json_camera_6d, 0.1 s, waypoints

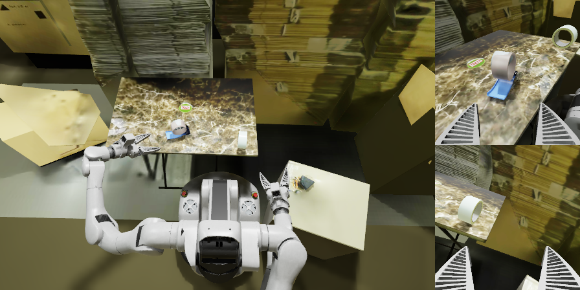R 283 137 1282, 4 -64 77, 94 -24 -24, 118. L -352 -16 1392, 64 -21 74, 61 72 -33, 94. Camera 1311, 0 -48 -88
{"right": {"position": [0.283, 0.137, 1.282], "rotation": [-0.334, -0.732, -0.594, 0.942, -0.235, -0.240], "gripper": 0.118}, "left": {"position": [-0.352, -0.016, 1.392], "rotation": [0.466, -0.662, -0.587, 0.612, 0.720, -0.327], "gripper": 0.094}}

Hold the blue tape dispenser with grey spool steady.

{"right": {"position": [0.283, 0.137, 1.282], "rotation": [-0.334, -0.732, -0.594, 0.942, -0.235, -0.240], "gripper": 0.118}, "left": {"position": [-0.358, -0.026, 1.395], "rotation": [0.473, -0.655, -0.589, 0.578, 0.735, -0.354], "gripper": 0.094}}
